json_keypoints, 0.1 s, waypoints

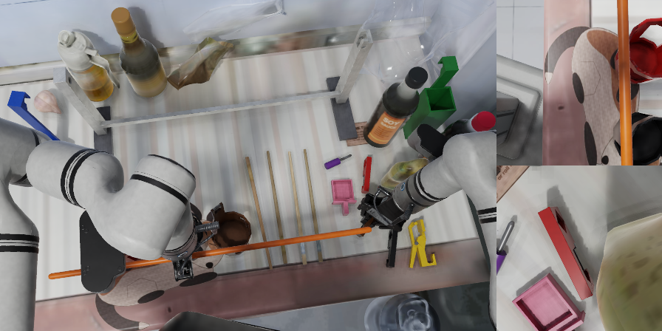R 355 -195 22, -13 21 -97, -38 -91 -14, 10. L 198 123 177, -5 4 -100, 94 35 -3, 10. Camera 137 6 892, 31 7 -95, 21 -98 0
{"right": {"points": [371.1, -219.2, 138.0, 361.0, -181.0, 23.7, 349.8, -208.2, 19.5]}, "left": {"points": [204.6, 118.2, 297.1, 212.3, 128.1, 176.8, 184.7, 117.7, 177.8]}}

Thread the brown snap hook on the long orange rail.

{"right": {"points": [371.7, -220.1, 137.7, 359.2, -185.5, 23.1, 351.7, -203.8, 20.1]}, "left": {"points": [205.3, 118.7, 297.0, 207.9, 126.5, 176.8, 189.1, 119.6, 177.6]}}
